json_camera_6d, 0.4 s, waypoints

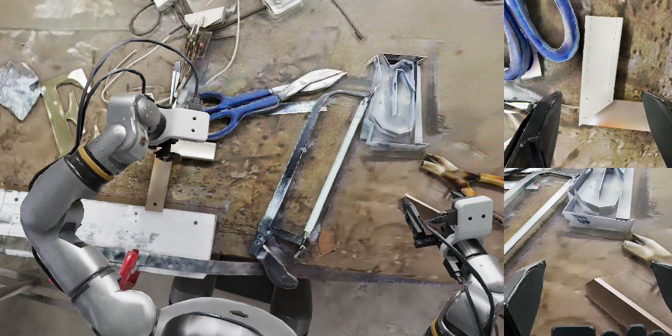R 304 54 692, -15 -65 74, 99 -14 7, 82. L -137 -50 760, 24 19 95, -5 98 -18, 59. Camera 802, 0 -18 -98
{"right": {"position": [0.304, 0.054, 0.692], "rotation": [-0.057, -0.743, -0.667, 0.987, -0.141, 0.074], "gripper": 0.082}, "left": {"position": [-0.137, -0.050, 0.760], "rotation": [0.968, 0.004, -0.250, -0.050, 0.982, -0.180], "gripper": 0.059}}

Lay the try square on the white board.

{"right": {"position": [0.304, 0.054, 0.692], "rotation": [-0.057, -0.743, -0.667, 0.987, -0.141, 0.073], "gripper": 0.082}, "left": {"position": [-0.129, -0.050, 0.765], "rotation": [0.973, 0.072, -0.221, -0.115, 0.975, -0.189], "gripper": 0.058}}
